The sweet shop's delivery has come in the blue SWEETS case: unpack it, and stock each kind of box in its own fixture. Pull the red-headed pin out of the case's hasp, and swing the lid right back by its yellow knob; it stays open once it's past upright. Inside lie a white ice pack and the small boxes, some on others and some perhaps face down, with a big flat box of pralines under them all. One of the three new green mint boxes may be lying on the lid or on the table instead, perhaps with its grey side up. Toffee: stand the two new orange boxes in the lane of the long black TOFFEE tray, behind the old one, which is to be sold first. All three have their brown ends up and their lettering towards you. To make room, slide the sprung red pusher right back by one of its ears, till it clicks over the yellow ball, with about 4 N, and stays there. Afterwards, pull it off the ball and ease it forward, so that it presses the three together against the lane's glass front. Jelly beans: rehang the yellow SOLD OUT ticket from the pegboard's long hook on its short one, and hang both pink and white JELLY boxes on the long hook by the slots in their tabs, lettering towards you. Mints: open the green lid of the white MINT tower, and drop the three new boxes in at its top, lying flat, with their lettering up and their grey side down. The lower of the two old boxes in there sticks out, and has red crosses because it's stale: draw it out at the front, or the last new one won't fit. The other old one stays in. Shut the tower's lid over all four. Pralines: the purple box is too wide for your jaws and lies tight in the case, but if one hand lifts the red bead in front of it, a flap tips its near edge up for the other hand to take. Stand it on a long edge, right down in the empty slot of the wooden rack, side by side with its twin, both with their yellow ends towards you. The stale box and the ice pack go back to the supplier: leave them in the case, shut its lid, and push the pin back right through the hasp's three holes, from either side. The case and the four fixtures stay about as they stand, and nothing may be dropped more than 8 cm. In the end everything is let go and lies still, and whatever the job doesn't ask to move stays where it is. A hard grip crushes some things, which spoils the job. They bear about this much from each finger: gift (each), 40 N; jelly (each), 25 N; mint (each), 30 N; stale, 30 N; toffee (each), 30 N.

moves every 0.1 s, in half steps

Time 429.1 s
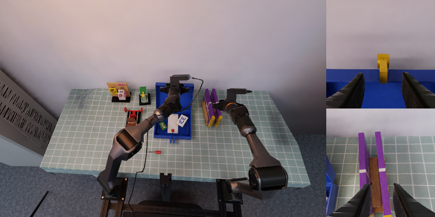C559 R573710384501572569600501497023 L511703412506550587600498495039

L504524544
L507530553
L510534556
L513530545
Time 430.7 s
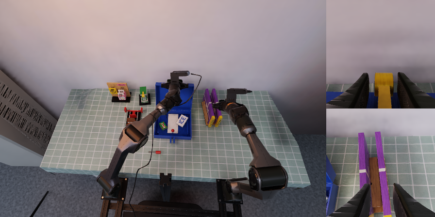C559 R573710384501572569600501497023 L512711425506550586600498494027

L501500498500500500492
L501500498500500500492
L498500499500500500492
L498500499500500500492
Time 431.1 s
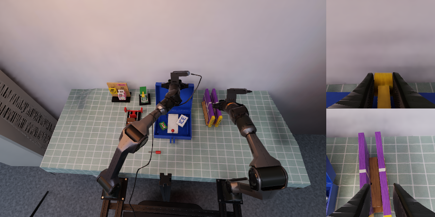C559 R573710384501572569600501497023 L512711425506550586600498494018

L498500499500500500492
L498500499500500500495
L498500499500500500495
L498500499500500500506
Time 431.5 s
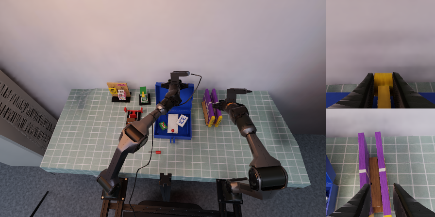C559 R573710384501572569600501497023 L512711425507550586600498494018

hold
L501498496
L502496489497500501500
L499488473493498500500
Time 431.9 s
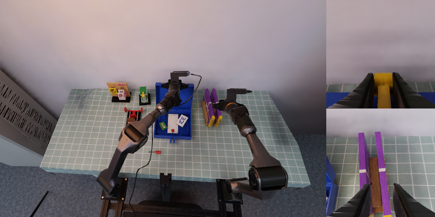C559 R573710384501572569600501497023 L512711425507550586600498493018

L495482458490498500500
L495474433487498501500
L493472418487498501500
L494480435490498500500
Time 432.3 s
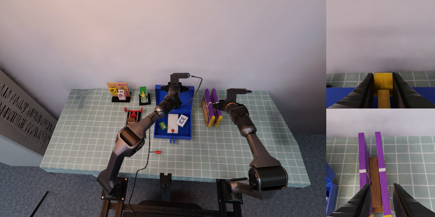C559 R573710384501572569600501497023 L512707415507555583600498493018

L493484432493498500500
L492488427
L492490434
L493496429
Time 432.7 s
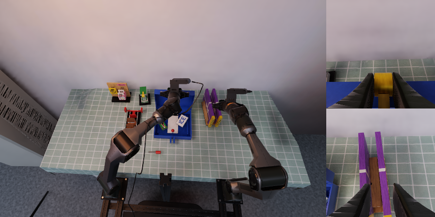C559 R573710384501572569600501497023 L511706404507557582600498493018

L492500424498496499500
L492502434
L493508432
L492512427497496498500
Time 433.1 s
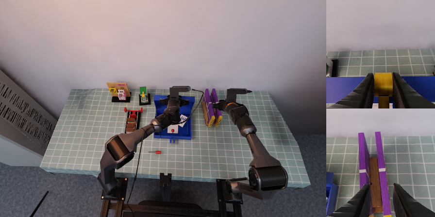C559 R573710384501572569600501497023 L510706392507558581600498493018

L493512437
L494518435494498498500
L491524431491496499500
L492522441493496500500
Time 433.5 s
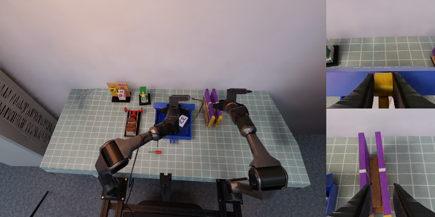C559 R573710384501572569600501497023 L509710381507561579600498493018

L493528439488496499500
L494536435484496499500
L494532442486496500500
L495540441483498500500
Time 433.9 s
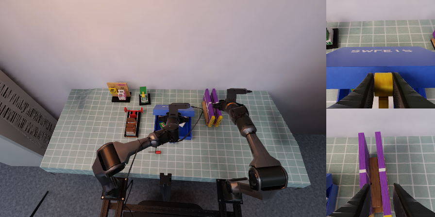C559 R573710384501572569600501497023 L509715372507565575600498493018

L493548439480496501500
L495542448481496499500
L493550449480496501500
L495556448480496501500
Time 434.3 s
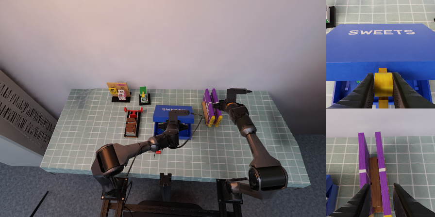C559 R573710384501572569600501497023 L508722364506573568600498493018

L494550455483498500500
L495556458486498500500
L497564459486496500500
L497556466488496499500
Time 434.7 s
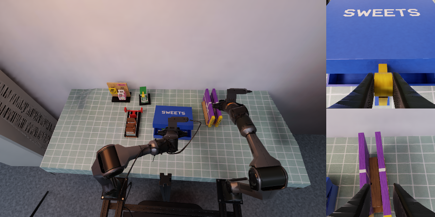C559 R573710384501572569600501497023 L508731357506578562600498493018

L499560470490496500500
L498560474493496500500
L499556477493496500500
L499548484496496499500
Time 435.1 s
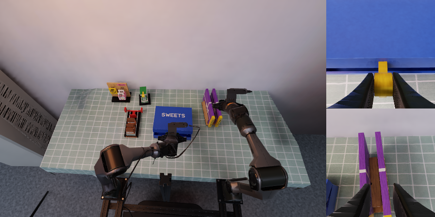C559 R573710384501572569600501497023 L507741353506581558600498493018

L500538490
L498534492
L500528493
L501524496
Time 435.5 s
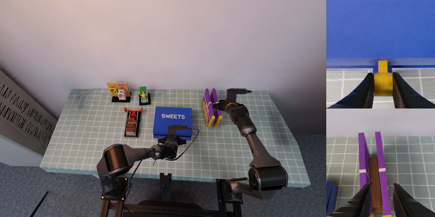C559 R573710384501572569600501497023 L507747351506582557600498493018

L499520497
L499520497
L499518497
L499516497
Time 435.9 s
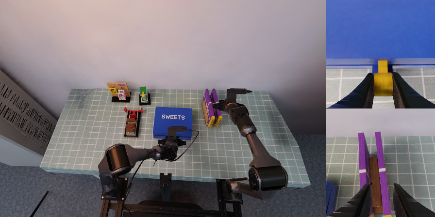C559 R573710384501572569600501497023 L507749351506582557600498493018

L500516500
L500512500
L500508500
hold
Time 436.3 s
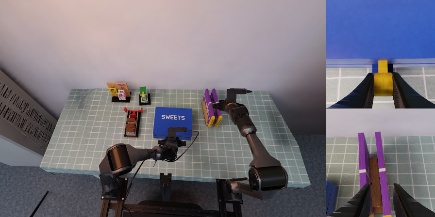C559 R573710384501572569600501497023 L507751350506582557600498493018

hold
hold
hold
hold
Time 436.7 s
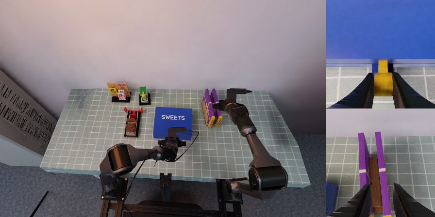C559 R573710384501572569600501497023 L507752350505582557600498493018

hold
hold
L499498502500498500516
L500498500500498500516
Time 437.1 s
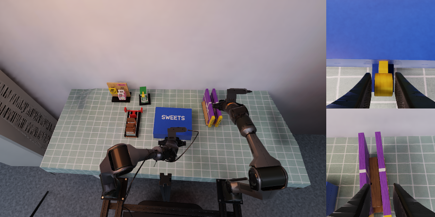C559 R573710384501572569600501497023 L507751350505582557600497496027

L500498500500500500510
hold
hold
hold
R495504497498496499506
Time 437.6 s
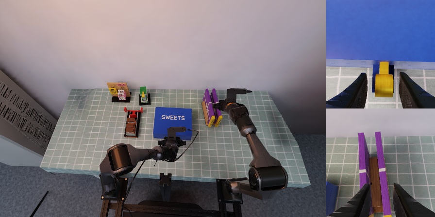C559 R573710384501572569600501497024 L507751351504582557600497496032

R489508495498490499506
R470516487495480497500 L501492496
R453524480493468493500 L500486493
R437534469490462490500 L497466491500500500495
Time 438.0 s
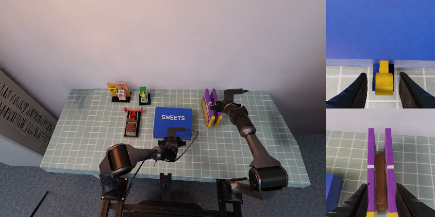C559 R568712383495574567600499508028 L507750350505582557600498495032

R428538460488458489500 L492450490499500502495
R445532467491468492500 L491454492499500502495
R446532463490470493500 L478462507496500502500
R439536458488468492500 L465466522494500501500
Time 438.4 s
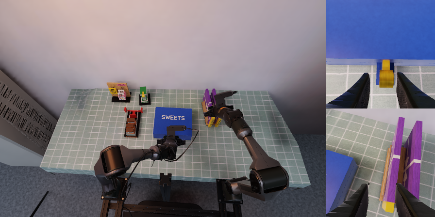C559 R558715378486576563596495527028 L505743349505583556600498495027

R442536458488470492500 L461470529493500500500
R440536454488470492500 L452480545492498502500
R440536454488470492500 L448490554490500500500
R436538451488470492500 L443496562488500499500
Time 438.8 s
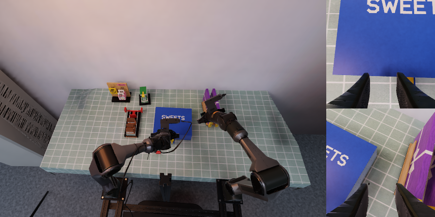C559 R548720372479580557590492543028 L496741357502586551600500497027

R456530462492478494500 L463496547491502499500
R456532462492478494500 L464496548492502497500
R451536459490476493500 L461494553491502496500
R438538453488472492500 L452494566491502496500
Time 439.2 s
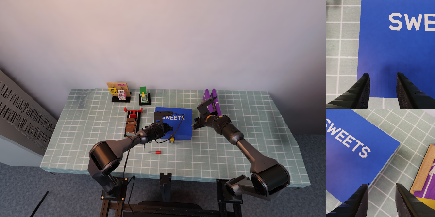C559 R541722367475581552584491554028 L489741364501589547600500497027

R452534460490478493500 L462496552492502497500
R455540459488478492500 L462498552492502497500
R450546456488476489500 L459502557491502499500
R442550450486472488500 L449502567488500499500
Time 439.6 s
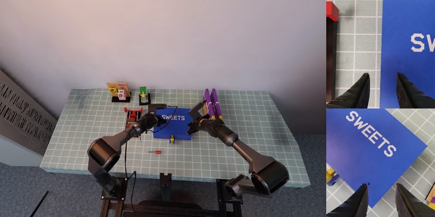C559 R530726361469584546575491566028 L481739374502591541600499497027

R457542461488478489500 L461502553491500499500
R459542460490478490500 L458504551490500500500
R455542459491474489500 L452504552489500502500
R444544454489470488500 L444504561487500501500
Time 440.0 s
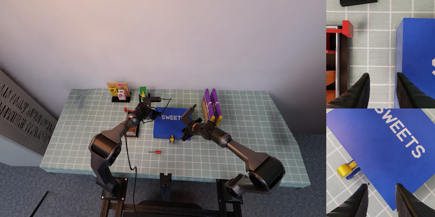C559 R521730354467587538565491576028 L473739383502593536600499497027

R456538465490478490500 L453504548490500500500
R453536466491476492500 L454504546490500500500
R447536461491472492500 L453504550489498502500
R442538458490470490500 L454504553487500501500
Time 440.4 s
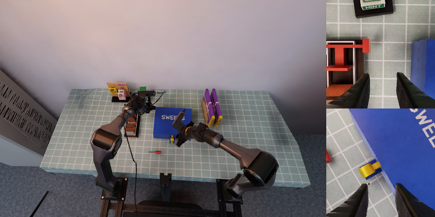C559 R513735349466589530552491585028 L466739392501595531600500497027

R437542454488468489500 L458504544490500500500
R436544451488464489500 L466504532492500502500
R448540459490470490500 L478504521494498501500
R453538463490468490500 L487504513
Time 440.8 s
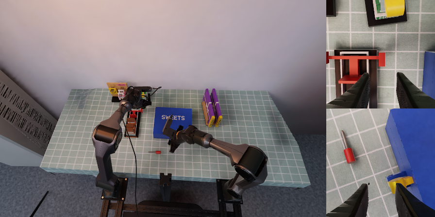C559 R503740342465592520536493593028 L461739397501596527600500497027

R456536465490470490500 L494504505
R459536467490470490500 L496504502
R474530475491478492500 L498504503
R480526476491482492500 L498504503
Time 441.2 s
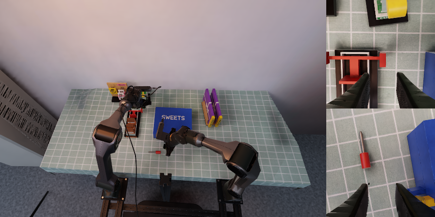C559 R496744338466593512522495597028 L461740397500596526600500497027

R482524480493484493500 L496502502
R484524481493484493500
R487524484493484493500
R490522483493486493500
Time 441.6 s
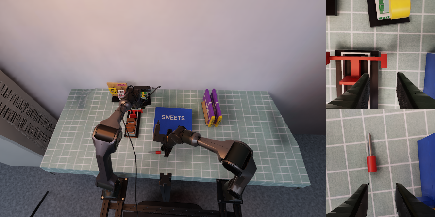C559 R493746337468594508514496599028 L460740397501596526600500498027

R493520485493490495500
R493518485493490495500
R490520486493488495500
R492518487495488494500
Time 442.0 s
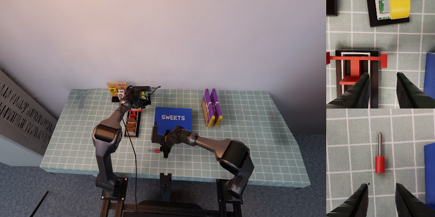C559 R492748336469595505509498600028 L460740397501596526600500498027

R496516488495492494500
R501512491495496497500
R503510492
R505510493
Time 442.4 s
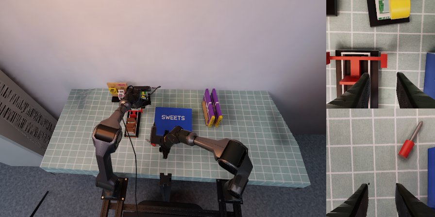C559 R491748335469595504506498600028 L460740397501596526600500498027

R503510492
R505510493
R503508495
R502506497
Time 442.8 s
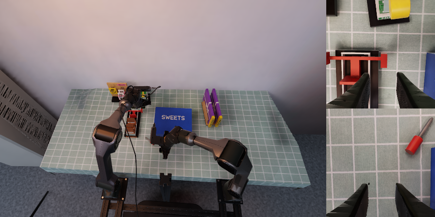C559 R491749334470595502506499600028 L460740397501596526600500498027

R502504497
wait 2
R502502501500504500500 L503510502
R499502502500508500500 L504518505498502499500
R495502507502520501500 L505536511
R489500512502528504500 L506550516
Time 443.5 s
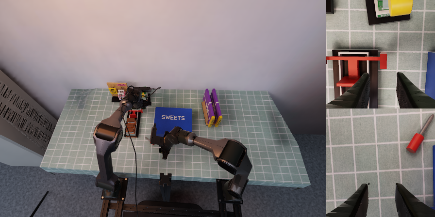C559 R491749334470595503511500599028 L460743398501597524600500497027

R485500519505538506500 L504560522
R483498522506542509500 L502566521
R481498524506546509500 L501558516
R481498524506546509500 L502548511
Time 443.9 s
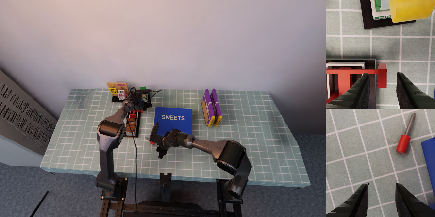C559 R489750336469594512533499594028 L461753400501597525600500497027

R481498524508548510500 L500532507
R480498525508548510500 L501520506
R480496525508546510500 L501512503
R480496525508546510500 L500508500
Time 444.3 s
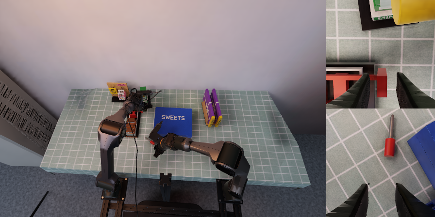C559 R487750339471593521554498584028 L461755401501597525600500497027

R476494525508546510500 L500506500
R472488527508546513500 L500506500
R474488524508542513500 L500504500503500499495
R480488522508538510500 L500504500503500499495
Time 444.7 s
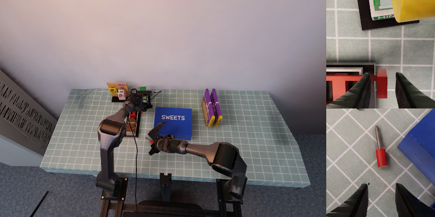C559 R485751341474591531573498568028 L461756401501597525600500497025

R486490517505528506500 L500502500501500498492
R488490514504518505500 L501498503500500500492
R490490510504510505500 L500496500500500500492
R492492509503504502500 L499498497500500500492
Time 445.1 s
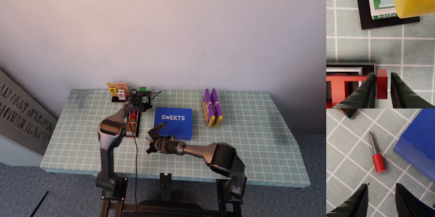C559 R483751343476590535582499558028 L461757401501597525600499497012

R493492507 L500498490500500500494
R493492507 L501498484500500500495
R494490505 L501498474
R494492505 L498498464
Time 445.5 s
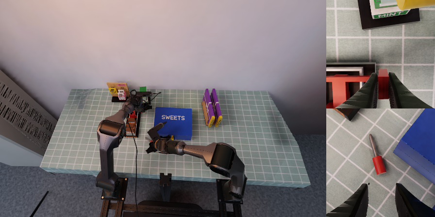C559 R483750343476590536582499558028 L461757400502596527600499496010

R497494505 L498500457497498501506
L498498457
L498498460
L497498462
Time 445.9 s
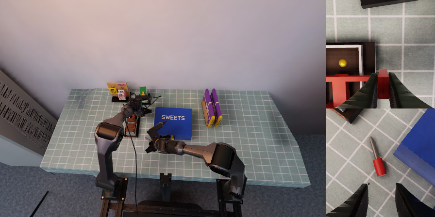C559 R482750344475590536582499558028 L460757393502597525600499496010

L499498466
L499498470
L500498476
L499498480
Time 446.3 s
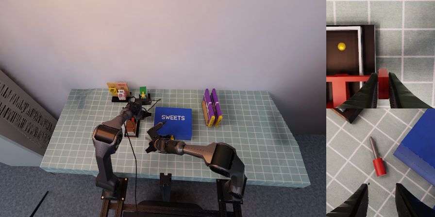C559 R482750344475590536582499558028 L460757388502597525600499496010

L499498487
L500498490
L499498494
hold
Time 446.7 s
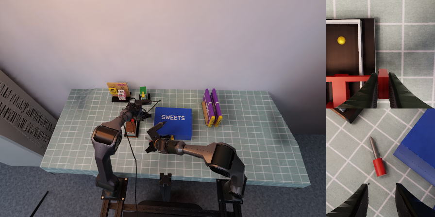C559 R482750344475590536582499558028 L460757386502597525600499496010

hold
hold
L500498500500498500517
L500498500500498500517
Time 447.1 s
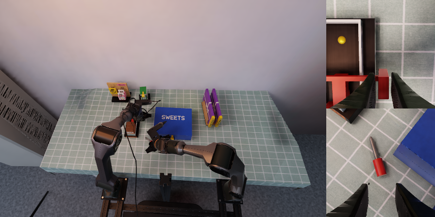C559 R482750344475590536582499558028 L460757386502597526600499497015

L500498500500500500510
hold
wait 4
L499494497
L499488497
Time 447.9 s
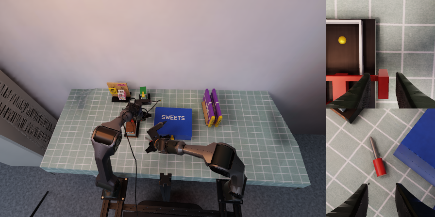C559 R482750344475590536582499558028 L460756386502597526600499497025

L497470493
L495454489
L486436485503498499500
L477424484507496497500
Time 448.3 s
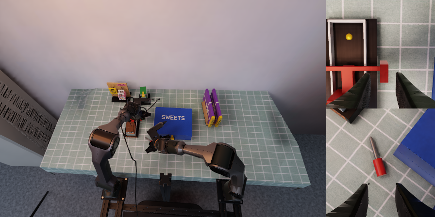C559 R482750344475590536582499558028 L459748385502596527600499497025

L479438488507496497500
L466444482508496498500
L460450477508496498500
L457450475508496498500
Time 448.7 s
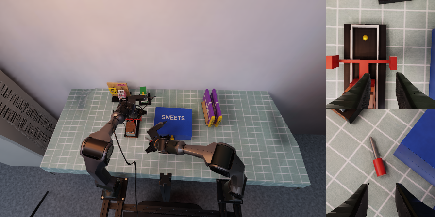C559 R482750344475590536582499558028 L454737383503594534600498498025

L471466482507496497500
L476474486505496496500
L479478485503496495500
L477478487505496496500
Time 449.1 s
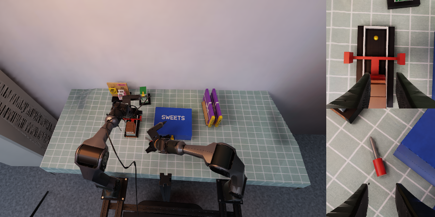C559 R482750344475590536582499558028 L450732381503592538600497499025

L481480489505498496500
L485486490
L488488492502498497500
L490490493
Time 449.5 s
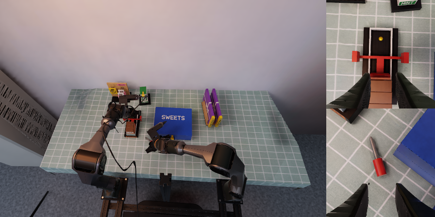C559 R482750344475590536582499558028 L447729379503591541600497499025

L490490493502496497500
L490490493
L493494493
L496498495
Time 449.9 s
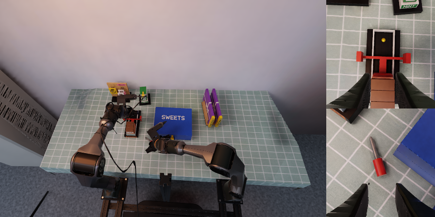C559 R482750344475590536582499558028 L445727379503590543600496500025

L499502494
L501504496
L501504496
L501504496
L501502496
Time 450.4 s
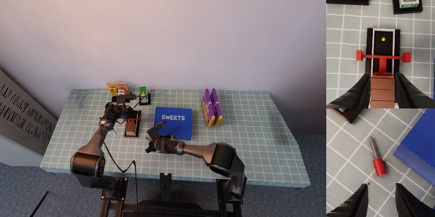C559 R482750344475590536582499558028 L445727379504590543600496500025

hold
hold
hold
hold
R498508503502500501506
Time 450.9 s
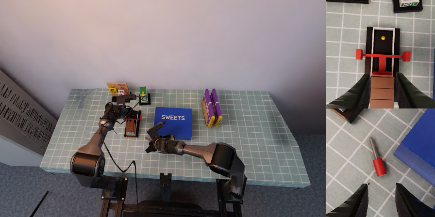C559 R482750344475590536582499558030 L445727378504591542600495501025

R497516508502500504506
R490534515505500506500
R485550519507500507500
R484562523508500506500
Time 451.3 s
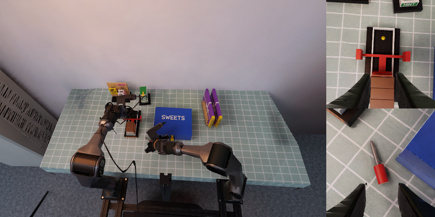C559 R480755346473588539582499557034 L445727378504591542600495501025

R486568524508500506500
R489556519505500503500
R493546514
R497530508
